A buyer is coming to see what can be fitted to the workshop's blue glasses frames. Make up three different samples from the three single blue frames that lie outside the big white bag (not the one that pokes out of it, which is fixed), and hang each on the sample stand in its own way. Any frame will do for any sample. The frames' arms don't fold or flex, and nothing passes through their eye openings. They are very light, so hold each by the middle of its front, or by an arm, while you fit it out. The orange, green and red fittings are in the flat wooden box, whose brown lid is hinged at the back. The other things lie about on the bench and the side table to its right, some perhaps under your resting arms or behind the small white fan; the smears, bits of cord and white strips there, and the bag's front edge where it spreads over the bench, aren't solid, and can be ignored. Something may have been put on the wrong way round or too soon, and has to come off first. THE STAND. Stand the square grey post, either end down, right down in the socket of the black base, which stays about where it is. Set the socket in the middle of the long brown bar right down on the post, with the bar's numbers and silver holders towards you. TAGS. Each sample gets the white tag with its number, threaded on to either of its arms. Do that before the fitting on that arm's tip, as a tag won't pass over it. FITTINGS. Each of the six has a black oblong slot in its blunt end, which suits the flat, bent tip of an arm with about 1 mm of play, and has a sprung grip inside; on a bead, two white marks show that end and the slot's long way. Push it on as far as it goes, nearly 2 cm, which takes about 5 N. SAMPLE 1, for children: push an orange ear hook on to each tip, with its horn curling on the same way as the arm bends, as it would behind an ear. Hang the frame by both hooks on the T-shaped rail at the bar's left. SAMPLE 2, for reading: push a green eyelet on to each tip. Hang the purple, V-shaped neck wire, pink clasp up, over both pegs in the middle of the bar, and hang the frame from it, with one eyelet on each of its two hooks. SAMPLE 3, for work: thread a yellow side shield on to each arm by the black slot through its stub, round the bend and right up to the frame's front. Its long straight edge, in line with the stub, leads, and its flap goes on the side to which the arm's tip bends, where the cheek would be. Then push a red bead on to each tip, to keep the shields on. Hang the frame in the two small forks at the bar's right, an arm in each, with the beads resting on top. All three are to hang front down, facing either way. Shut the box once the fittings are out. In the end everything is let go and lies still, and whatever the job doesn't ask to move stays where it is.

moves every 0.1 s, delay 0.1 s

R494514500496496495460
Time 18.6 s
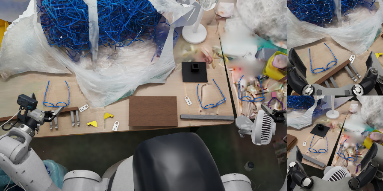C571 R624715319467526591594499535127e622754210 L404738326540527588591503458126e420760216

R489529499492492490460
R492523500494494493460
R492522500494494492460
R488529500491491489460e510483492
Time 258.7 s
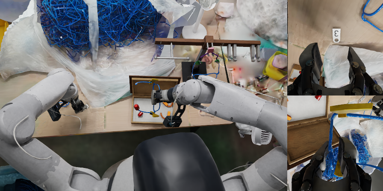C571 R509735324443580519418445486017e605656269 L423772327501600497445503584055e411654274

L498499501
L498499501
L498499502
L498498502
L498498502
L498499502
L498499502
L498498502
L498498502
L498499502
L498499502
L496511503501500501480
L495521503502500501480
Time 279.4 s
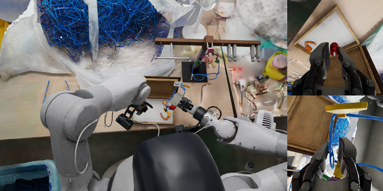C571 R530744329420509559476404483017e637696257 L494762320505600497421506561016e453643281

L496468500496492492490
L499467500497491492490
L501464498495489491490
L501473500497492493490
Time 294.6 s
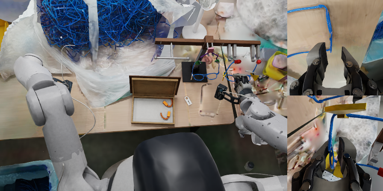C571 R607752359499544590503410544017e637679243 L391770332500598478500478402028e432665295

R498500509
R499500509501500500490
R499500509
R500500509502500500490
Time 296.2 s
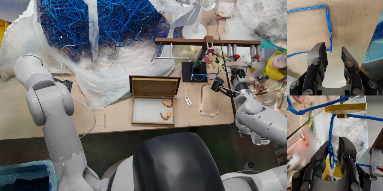C571 R607753371499525597504403525017e636687255 L391770332500598478500478402028e432665295

R499501501
hold
hold
R499500500500500500528
R499500500500500500528
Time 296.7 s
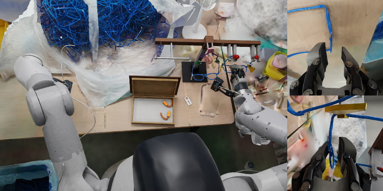C571 R607753371499524597504403524017e635687256 L391770332500598478500478402028e432665295

R500500500500500500523
R500501500500500500506
hold
hold
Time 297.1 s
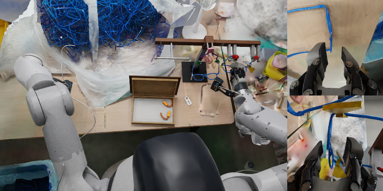C571 R607753371499524597504403524044e636687256 L391770332500598478500478402028e432665295

hold
R500496487
R500493474
R499496481
R500496483
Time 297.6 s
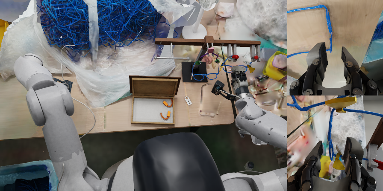C571 R607752366499524597504403524044e637686251 L391770332500598478500478402028e432665295

R500495480
R500496480
R500497489
R500497491
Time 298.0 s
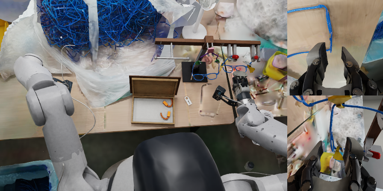C571 R607750359499524597504403524044e638685245 L391770332500598478500478402028e432665295

R500497489
R499498489
R499498492
R499498493
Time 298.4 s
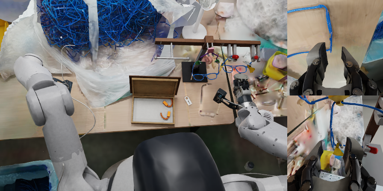C571 R607749355499524597504403524044e638683243 L391770332500598478500478402028e432665295

R500499493
R500499493
R499499494
R499499495
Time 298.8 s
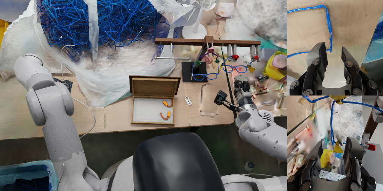C571 R607748353499524597504403524044e638681241 L391770332500598478500478402028e432665295

R499500497
hold
hold
hold
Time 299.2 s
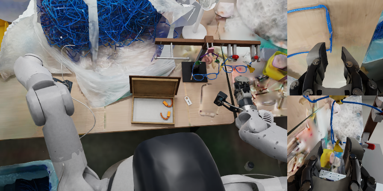C571 R607748352499524597504403524044e637680241 L391770332500598478500478402028e432665296

L501513500500500500513
L501524500500500499513
L501526498499500499508
L499521499
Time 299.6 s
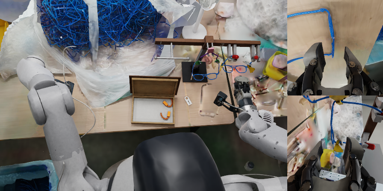C571 R607748352499524597504403524044e637680241 L392776332500598478499478402040e432668297

L500515500
L499512499
L499511499e504511505
L499510499e506510505
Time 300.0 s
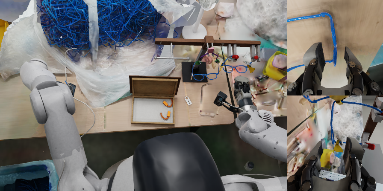C571 R607748352499524597504403524044e637680241 L392781332500598478499478402041e431672298

L497507498
L498506499
L498506500
L499506500
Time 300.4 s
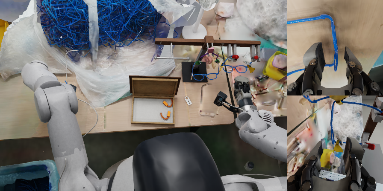C571 R607748352499524597504403524044e637680241 L392785332501598478499478402041e433675300

L499506500
L499504499
L499502499e503504502
Le503503502
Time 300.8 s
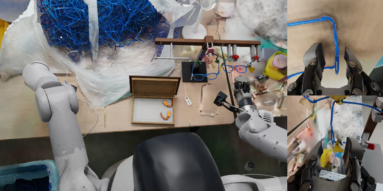C571 R607748352499524597504403524044e637680241 L392787332501598478499478402041e433676300

L498500498
hold
hold
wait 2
L499500500500500500460
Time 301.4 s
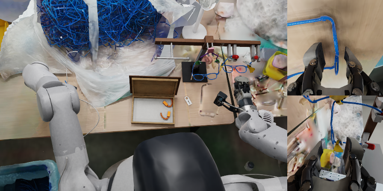C571 R607748352499524597504403524044e637680241 L392787332501598478499478402041e433677301

L499500500500500500460
L499500500500500500473
L499500500500500500484
L499500500500500500484
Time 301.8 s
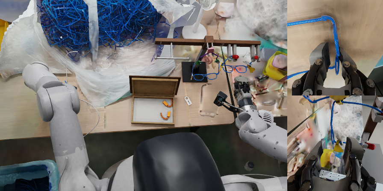C571 R607748352499524597504403524044e637680241 L392787332501598478499478402017e433677301

L499501500500500500484
L500501499
L500500499
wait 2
R494503493497494495491
R487506486494488491491
R486507484493486489495
R486507484493486488500
R486507486493486488500
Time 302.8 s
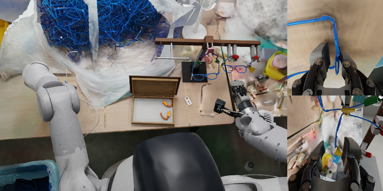C571 R601751347486532594487406530036e633672240 L392787332501598478499478402017e433677301

R486507488493486489500
R486506489493486489500
R486506489493486489500
R486506491494486489500
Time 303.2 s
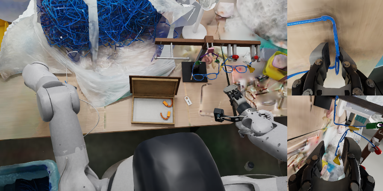C571 R595754341473545585465413535036e628664241 L392787332501598478499478402017e433677301

R485506492494486489500
R486507493494486488500
R486506493494485488500
R485506494493485489500
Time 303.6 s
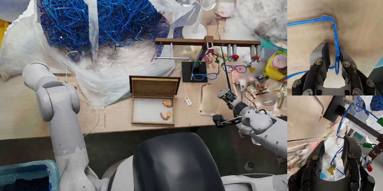C571 R588757337465558574444424533036e622658244 L392787332501598478499478402017e433677301

R485506495493486489500
R485506496494486489500
R485507496494485489500
R485507497494485488500
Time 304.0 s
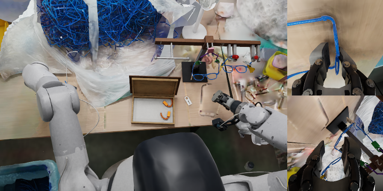C571 R582760334461570559427437526036e616653248 L392787332501598478499478402017e433677301

R485507498494485488500
R485506499493485489500e486496516
R485506500493485489500e485497517
R484506501494485489500
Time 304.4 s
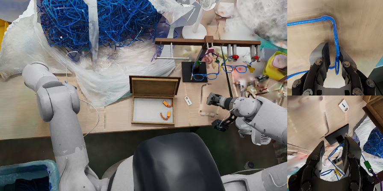C571 R576763332463582543413453514036e609651255 L392787332501598478499478402017e433677301

R484507500494485489500
R485507501494485489500
R485507502494486489500
R484507503494486489500
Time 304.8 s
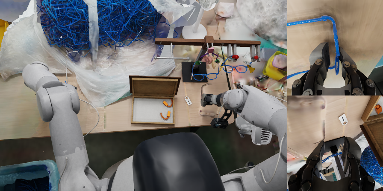C571 R570766332469591527405468499036e600649262 L392787332501598478499478402017e433677301

R484507503494485489500
R484507505494485489500
R484507505493485489500
R485506506494486490500
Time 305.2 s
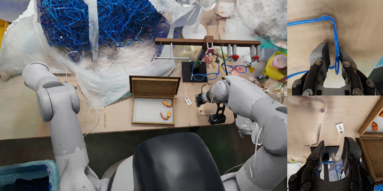C571 R564769332481597512403483480036e589650270 L392787332501598478499478402017e433677301

R487505507495488492500
R489505505496490493500
R491504505497493495500
R493503504498494496500
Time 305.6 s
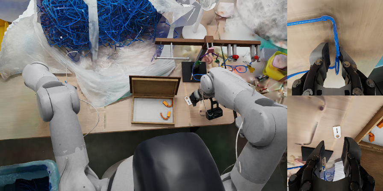C571 R560771333491600503406493466036e580652276 L392787332501598478499478402017e433677301

R494503505498495497500
R494503504498495497500
R494503504498495497500
R493502503498495497500
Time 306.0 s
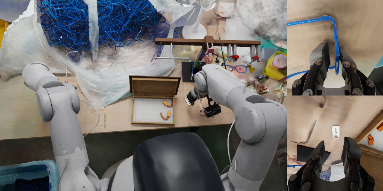C571 R559772335496600499408496460036e576654279 L392787332501598478499478402017e433677301

R495502503499497498500
R497501502
hold
hold
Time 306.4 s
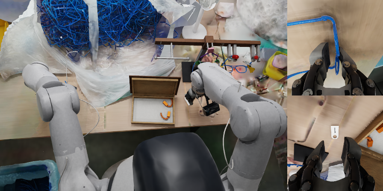C571 R557772335499600498410498457036e574656281 L392787332501598478499478402017e433677301

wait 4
R498513501
R497523501501501500500
R497525499
R498520499500502500500
R499513500
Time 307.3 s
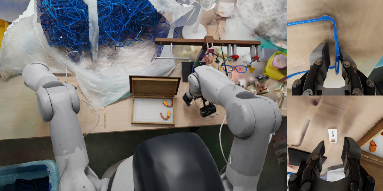C571 R556780336499600499409498458036e573659284 L392787332501598478499478402017e433677301

R500510500
R501510500
R502510500
R502508500
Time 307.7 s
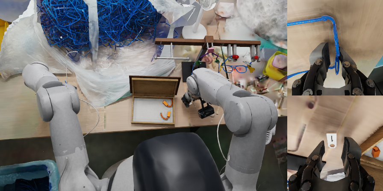C571 R555784336498600499409498458036e572661286 L392787332501598478499478402017e433677301

R501506501
R501505500
R501504500
R502504500
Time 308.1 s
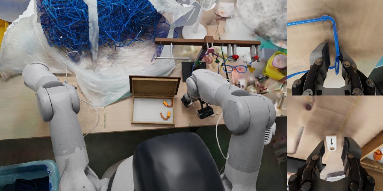C571 R555786336498600499409498459036e572663287 L392787332501598478499478402017e433677301

R502504500
R502504501
R502503501
R502503500
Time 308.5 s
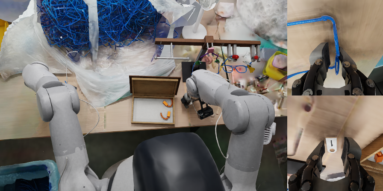C571 R555787336498600499409498458036e572664288 L392787332501598478499478402017e433677301

R501502499
R501502499
R502502499
R502502499
R501502499
R501502499
R502502499
R502502499
R501502499
R501502499
R502502499
R502502499
R501502499500500499464
R501501499500500499464
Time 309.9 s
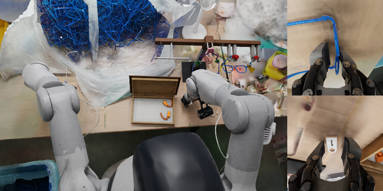C571 R555788336499600499409499458030e572664288 L392787332501598478499478402017e433677301

R501501499499500500477
R501501499499500500480
R500501499499500500480
R500501498500500500480
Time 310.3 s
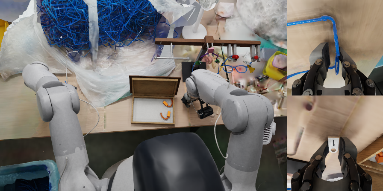C571 R555788336499600499409499458020e572664288 L392787332501598478499478402017e433677301

hold
hold
hold
hold
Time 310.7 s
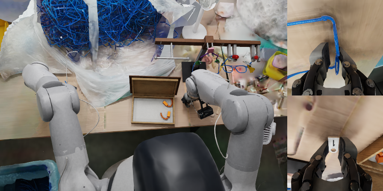C571 R555788336499600499409499458020e572663287 L392787332501598478499478402017e434676300

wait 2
R501477499 L500478500
R501453499 L500455500
R491445500500498505490 L511453497501505500490
R482451494497495509490 L524463489502511500490
R479462489495493511490 L532478484502513499490
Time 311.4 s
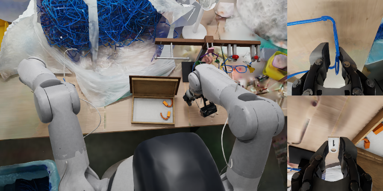C571 R554772333496600495411494456020e574656281 L394773330500597478494478403017e437666297

R477469490496493512490 L533487484502513499490
R481476492497494510490 L529493486501512498490
R480477491497494510490 L530493487501512498490e512478485
R478474488495493511490 L532492488501513499490e513477483
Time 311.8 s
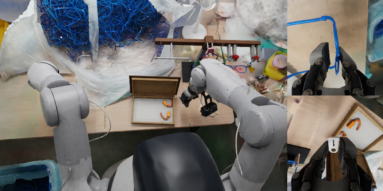C571 R546761327482597486418478448020e579652277 L406768323497598480476480405017e446655292

R481477491496494510490 L531493491501512499490
R480477492497494510490e516501497 L530493492501512499490
R478474488496493511490 L532492490501514499490
R480476491496494510490 L528493492502512499490
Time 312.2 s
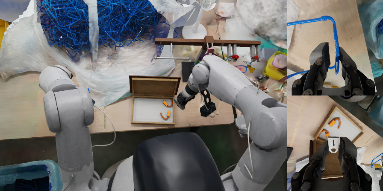C571 R539754322473594478426465443020e584652275 L416766319496598481462481409017e451648287

R481477491496494510490 L528493492502512499490e510486484
R478475489496493512490 L531493492501514499490e510486483
R481478490496494510490 L530494494501512498490
R481478490496494510490 L529494495501512499490
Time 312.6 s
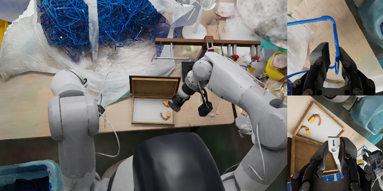C571 R530743316461586466440448439020e588653275 L429764315494599484444484419017e457642280

R478476487495492511490 L532493495502514500490
R480479489496493510490 L529493496502512499490
R484495492498497505490 L529493496501513499490e505491485
R486509492 L533493497501515499490e503491485
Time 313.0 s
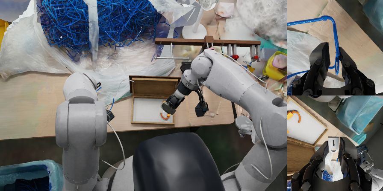C571 R522736311454578457453438438020e590655276 L440762314493599487432486428017e463639275

R489511493 L529494498501512499490
R496505497 L528494499502512499490
L533493499502514499490
L528494499501512499490e498494491
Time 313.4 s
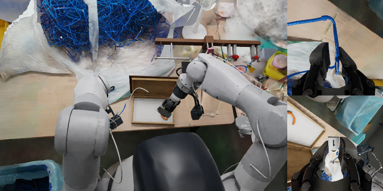C571 R519739308454577456454437438020e588655277 L451760313492599490420488441017e465636270

L528494501501512499490e494495493
L534493502502514498490
L529493502502512499490
L528493503501512499490
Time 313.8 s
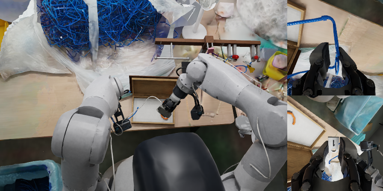C571 R519739308454577456453437438020e588655277 L464757313492599493409490459017e465634266

L529494504501513499490e497499499
L529494505502512499490e494499501
L518496502501506499490
L513498503501505500490
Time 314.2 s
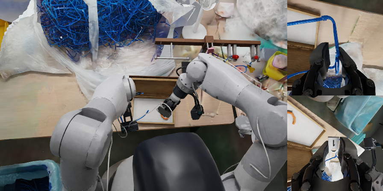C571 R519738308453577456453437438020e588655277 L475755314492600496404491474017e465634265

L513497504501506500490
L514497504500506499490e497501504
L512498504500505499490e495501505
L510499502500503499490
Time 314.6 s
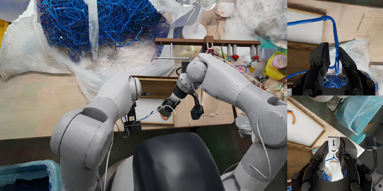C571 R519738308453577456453437438020e588655277 L479754315492600498402492480017e465634265

L508499501500503500490
L507499501
L506500502500502500490
L506500501500503500490e497501504
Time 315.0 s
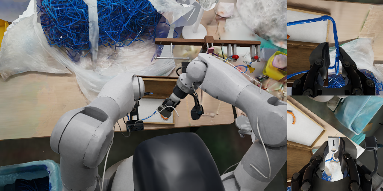C571 R519738308453577456453437438020e588655277 L482753316493600498402493484017e465634266

L506500501500503500490
L505500501
L502500501
hold
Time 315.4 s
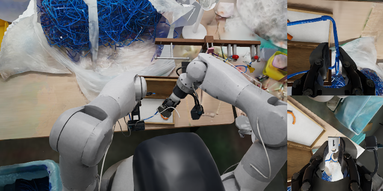C571 R519738308453577456453437438020e588655277 L484753317493600499401493487017e464635267

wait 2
R499502500503500501490
R498505500505501501490
R499505498504501500490
R500505497
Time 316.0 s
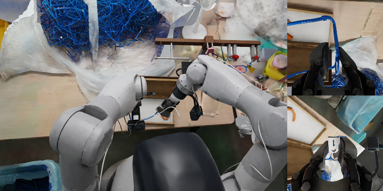C571 R518739309452578461454439435020e588654276 L484753317493600499401493487017e464635267

R499505496500499499490
R500504497
R500502498
hold
